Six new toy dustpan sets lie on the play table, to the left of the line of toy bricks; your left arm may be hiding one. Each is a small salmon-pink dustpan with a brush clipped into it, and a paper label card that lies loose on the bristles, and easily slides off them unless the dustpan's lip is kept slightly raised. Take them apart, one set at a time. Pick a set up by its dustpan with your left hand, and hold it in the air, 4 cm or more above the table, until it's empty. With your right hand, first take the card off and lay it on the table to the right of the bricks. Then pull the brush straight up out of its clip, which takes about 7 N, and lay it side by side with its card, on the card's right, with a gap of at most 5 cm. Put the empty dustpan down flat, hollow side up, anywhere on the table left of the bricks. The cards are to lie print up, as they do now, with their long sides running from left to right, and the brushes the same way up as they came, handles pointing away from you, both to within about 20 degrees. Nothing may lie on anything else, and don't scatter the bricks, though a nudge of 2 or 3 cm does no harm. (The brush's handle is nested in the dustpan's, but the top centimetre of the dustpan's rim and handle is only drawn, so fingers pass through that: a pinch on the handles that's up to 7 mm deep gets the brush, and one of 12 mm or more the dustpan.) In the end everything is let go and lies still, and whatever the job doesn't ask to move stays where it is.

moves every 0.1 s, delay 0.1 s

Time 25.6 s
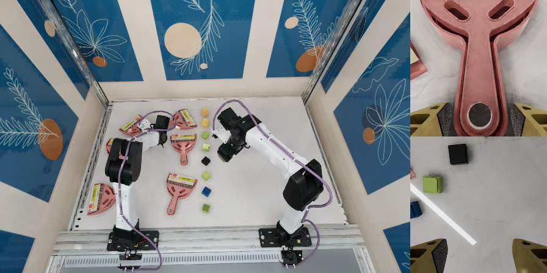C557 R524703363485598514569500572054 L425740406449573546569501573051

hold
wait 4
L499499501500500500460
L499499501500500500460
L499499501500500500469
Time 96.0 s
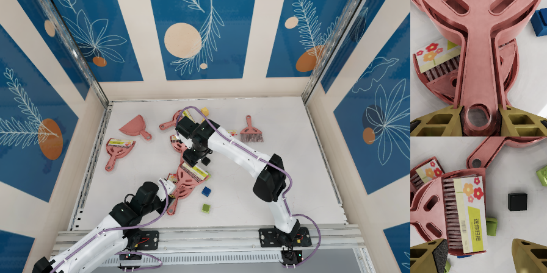C557 R490704358483598514568501573053 L463729327546572551574500432024

R503501499 L512483511508502491490
R501502499 L509486509507501493490
L507488508505500495490
L505491506504500496490
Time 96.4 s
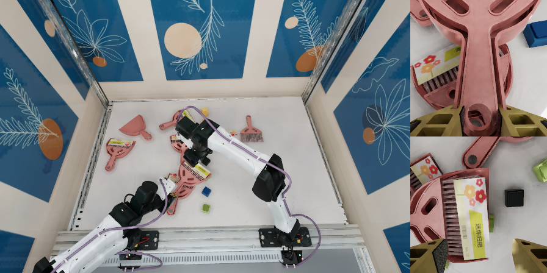C557 R491704358486598514569500572053 L465727329551568552572499431024

L503494504503500498490
L501496502
hold
hold
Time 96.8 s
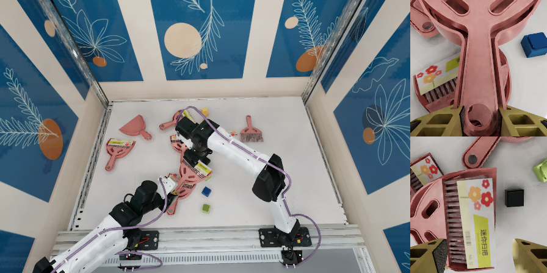C557 R491704358486598514569500572053 L466725330553565554572499431024

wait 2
R500508499499498502500
R500517499497497504500
R502531497494495505500
R500534498493494508500
R496522502496494510500
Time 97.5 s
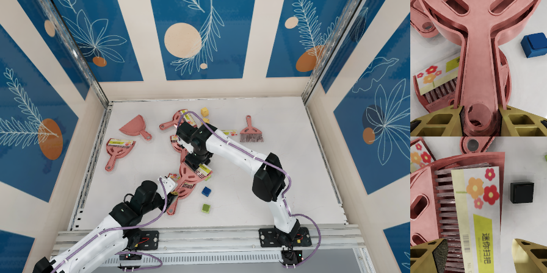C557 R493713355490599508568501573053 L466725330553565554572499431024

R493509505500495511500
R494499506502496509500 L501496502
R496494507503497508500 L502494503
R498491507503498507500 L504492504502500498490
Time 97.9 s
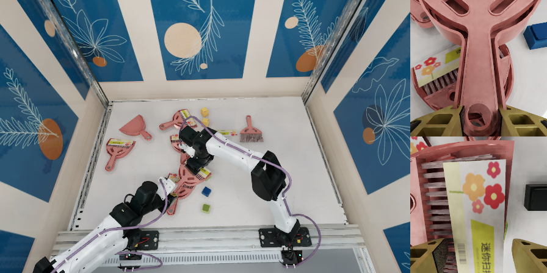C557 R492720355486599502566507575053 L465727329551568553572499431024

R499491506503499506500 L504492504502500497490
R499491505503499506500 L504492504502500497490
R499491505503499506500 L504492503502500497490
R499491505503499505500 L504493503502500498490
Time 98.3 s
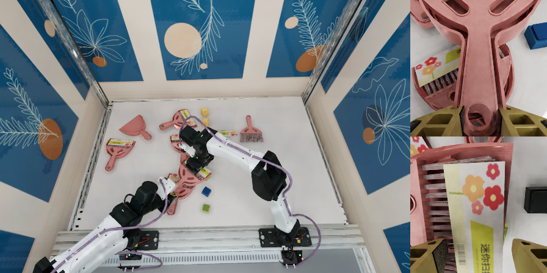C557 R492720355484599503566508575053 L465727329551568553573499431024

R499492504502499504500 L504493503
R499496502 L503495502
L501496501
L500497501
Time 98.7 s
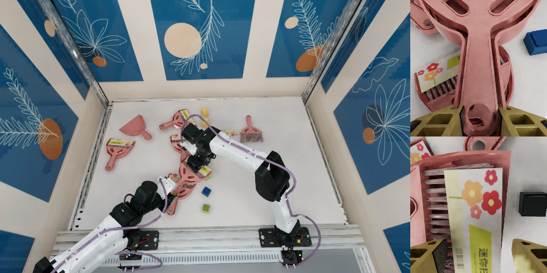C557 R492718357481598505565509576053 L466726330552566554573500431024

L500497501
R499500498 L500498500
R499500498 L500498500
R499501498
R499501498
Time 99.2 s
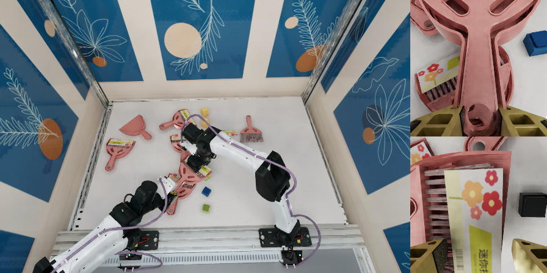C557 R492718357480598506565509576053 L466726330552566555573500431024

R499501498
hold
R500501499499500500495
R500501499499500500495
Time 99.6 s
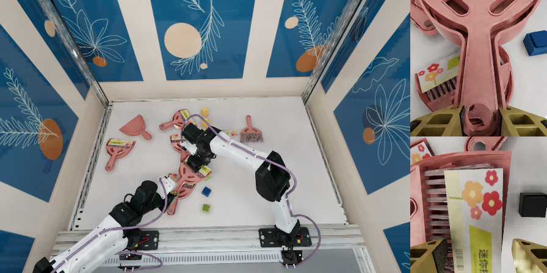C557 R492718357480598505565509576052 L466725330552566554573500431024

R501501499500500499490
R501501500500500499490
R502501501501500498490
R501501500500500499490
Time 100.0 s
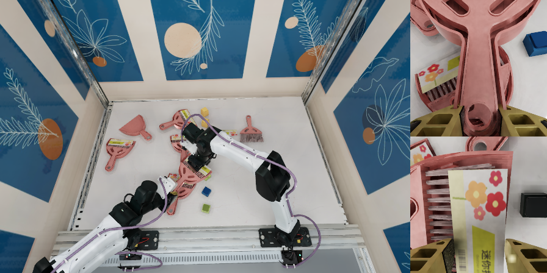C557 R492718357479598505565510575041 L466725330552566555573500431024

R501501500500500499490
R501501500500500499495
R501501499500500499495
R501492499500500499495
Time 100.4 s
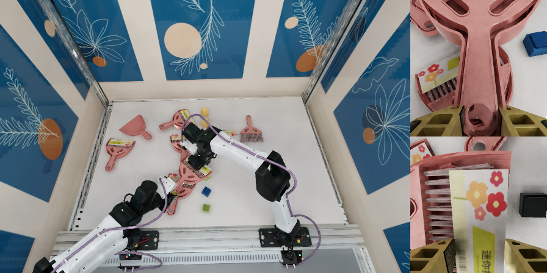C557 R492718357480598505565510575039 L466725330552566555573500431024

R501483499500500499505
R502475501
R505473502500499499500 L500502499
R525483510500496497500 L498506497
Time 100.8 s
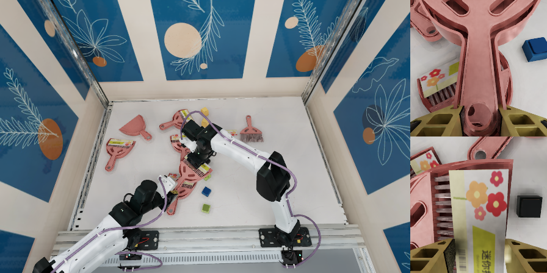C557 R491711358477597507565510576039 L467723331553564556573500431024

R544493519501492495500 L497508496
R565502531502488494500 L497508496
R578505538503486495500 L497508496498500502490
R580504539505482496500 L497508496498500502490
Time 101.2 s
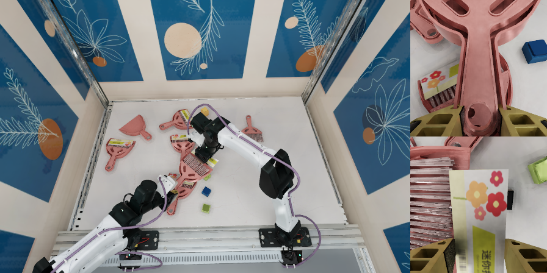C557 R503712365481598506561507579039 L467723331553563556573500431024

R576504539507479498500 L497508496497500502490
R571505539507477499500 L498509496497500502490
R569506541508476500500 L498508496497500502490
R567506544509476501500 L498507497
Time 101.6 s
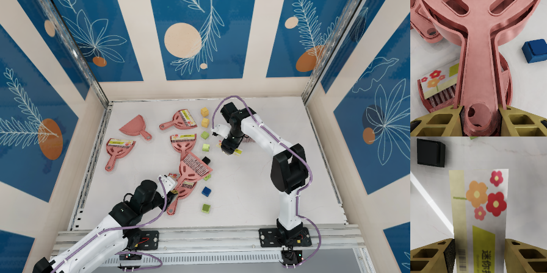C557 R530716378486599506550502586039 L467723331553564556573499432024

R567510544509476501500 L498506497
R567514544508476500500 L498505498
R566518546507475500500 L499504498
R565521549507475501500 L499504499
